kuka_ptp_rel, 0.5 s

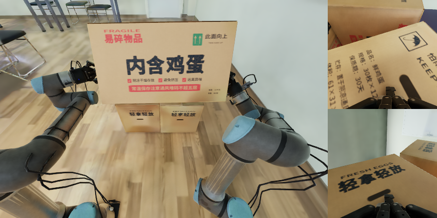R joints 56 -72 98 -260 -37 -60, 608 -336 592, 74 48 48, 55 -1 -84, 0. L joints 95 -77 89 -186 -152 91, 620 303 592, 54 -84 -4, 8 0 100, 0. Camera -46 -5 973, 68 -2 -73, -3 -100 0

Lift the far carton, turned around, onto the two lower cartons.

R: PTP_REL {A1 3.66, A2 8.80, A3 -7.90, A4 -9.85, A5 -7.05, A6 -1.48}
R: GRIP(0.0)
L: PTP_REL {A1 -0.17, A2 6.60, A3 -3.00, A4 -16.50, A5 1.21, A6 -1.64}
